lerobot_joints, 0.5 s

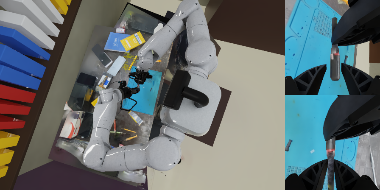R joints -34 -25 -4 -126 3 33 44, 255 -102 65, 4 35 -94, 93 33 16, 11. L joints 20 -57 17 -94 -90 46 -22, 242 -46 65, -41 -55 -73, -71 -30 63, 37. Camera 126 130 1091, 6 -15 -99, -92 -40 0
{"right_j1.pos": -33.7, "right_j2.pos": -25.3, "right_j3.pos": -4.3, "right_j4.pos": -126.4, "right_j5.pos": 3.2, "right_j6.pos": 33.4, "right_j7.pos": 43.7, "right_grip.pos": 12, "left_j1.pos": 19.8, "left_j2.pos": -56.9, "left_j3.pos": 17.3, "left_j4.pos": -94.3, "left_j5.pos": -89.6, "left_j6.pos": 46.3, "left_j7.pos": -21.8, "left_grip.pos": 42}

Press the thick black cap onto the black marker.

{"right_j1.pos": -31.9, "right_j2.pos": -25.4, "right_j3.pos": -5.5, "right_j4.pos": -124.0, "right_j5.pos": 0.3, "right_j6.pos": 27.5, "right_j7.pos": 48.1, "right_grip.pos": 0, "left_j1.pos": 18.6, "left_j2.pos": -55.6, "left_j3.pos": 17.4, "left_j4.pos": -95.6, "left_j5.pos": -89.4, "left_j6.pos": 46.9, "left_j7.pos": -22.4, "left_grip.pos": 46}
